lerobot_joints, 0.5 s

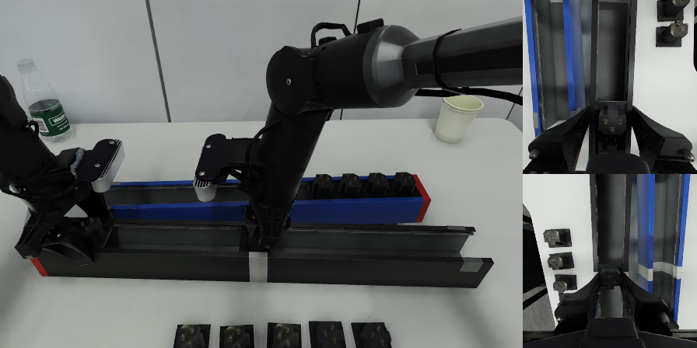R joints 38 119 -88 11 56 -55, 317 -2 76, 0 22 -98, 100 -3 -1, 32. L joints -3 107 -64 -21 53 103, 327 225 53, -3 -29 -96, -100 4 1, 62. Camera 8 -5 435, 76 -1 -65, -1 -100 0
{"right_j1.pos": 38.4, "right_j2.pos": 119.1, "right_j3.pos": -88.1, "right_j4.pos": 11.1, "right_j5.pos": 56.4, "right_j6.pos": -55.1, "right_grip.pos": 32, "left_j1.pos": -3.2, "left_j2.pos": 106.8, "left_j3.pos": -63.9, "left_j4.pos": -20.7, "left_j5.pos": 53.1, "left_j6.pos": 102.8, "left_grip.pos": 62}

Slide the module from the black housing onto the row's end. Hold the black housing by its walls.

{"right_j1.pos": 25.1, "right_j2.pos": 108.2, "right_j3.pos": -69.9, "right_j4.pos": 13.8, "right_j5.pos": 51.9, "right_j6.pos": -70.5, "right_grip.pos": 21, "left_j1.pos": -3.2, "left_j2.pos": 106.8, "left_j3.pos": -64.0, "left_j4.pos": -20.7, "left_j5.pos": 53.1, "left_j6.pos": 102.8, "left_grip.pos": 51}
